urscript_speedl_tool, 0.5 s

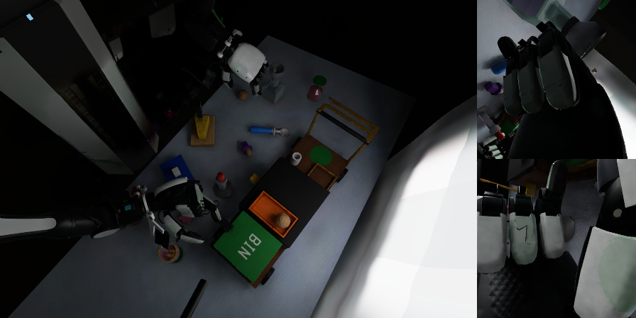R -73 615 100, 67 50 -55, -64 0 -77, 44, tips 39 101 68, 40 34 75, 23 74 8, 39 72 -5, 53 72 -17. L 15 659 555, -14 94 -32, 91 0 -40, 67, tips 27 -117 74, 29 -26 78, 19 -74 9, 32 -73 -5, 47 -73 -20. Camera 717, 0 91 41, 100 0 0

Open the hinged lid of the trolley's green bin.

speedl(in_tool([0.030, -0.001, 0.030, 0.03, -0.01, 0.02]), a=5) # right
rq_move(149) # right
set_thumb([0.000, 0.000, 0.000]) # right
set_index([0.000, 0.000, 0.000]) # right
set_middle([0.000, 0.000, 0.000]) # right
set_ring([0.000, 0.000, 0.000]) # right
set_little([0.000, 0.000, 0.000]) # right
speedl(in_tool([0.000, 0.000, 0.000, 0.00, 0.00, 0.00]), a=5) # left
rq_move(85) # left
set_thumb([0.000, 0.000, 0.000]) # left
set_index([0.000, 0.000, 0.000]) # left
set_middle([0.000, 0.000, 0.000]) # left
set_ring([0.000, 0.000, 0.000]) # left
set_little([0.000, 0.000, 0.000]) # left
